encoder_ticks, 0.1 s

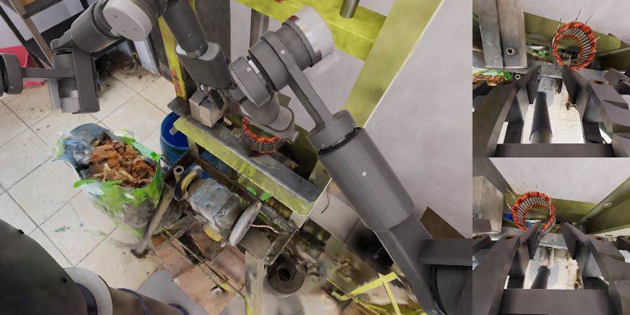R joints -12 82 30 -94 51 105 63, 538 -86 1127, 48 9 -87, 13 -99 -3, 34. L joints -148 -104 147 -92 -36 117 -84, 527 46 1128, 27 -11 -96, 14 -98 16, 33. Camera 181 -251 1654, 41 31 -86, 62 -79 0
1911,2980,2384,976,2625,3246,2763,34,368,865,3718,999,1643,3375,1089,33

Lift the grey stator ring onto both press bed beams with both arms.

1920,2971,2391,938,2637,3270,2785,36,369,866,3713,957,1635,3405,1068,36
